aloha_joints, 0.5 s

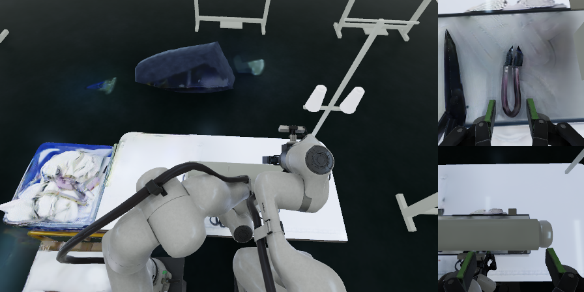R joints -3 -63 -7 -160 -2 127 -5, 353 -283 399, 49 1 -87, 0 -100 -1, 90. L joints -63 20 6 -140 95 153 -143, 309 -153 17, 58 -2 -81, -5 -100 0, 45. Camera -98 -36 1197, 54 -2 -84, 0 -100 2
[-1.094, 0.357, 0.105, -2.450, 1.663, 2.675, -2.504, 0.50, -0.053, -1.093, -0.119, -2.801, -0.034, 2.215, -0.093, 1.00]

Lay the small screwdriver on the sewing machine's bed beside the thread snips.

[-1.092, 0.295, 0.105, -2.484, 1.606, 2.673, -2.437, 0.50, -0.053, -1.093, -0.119, -2.801, -0.034, 2.215, -0.093, 1.00]
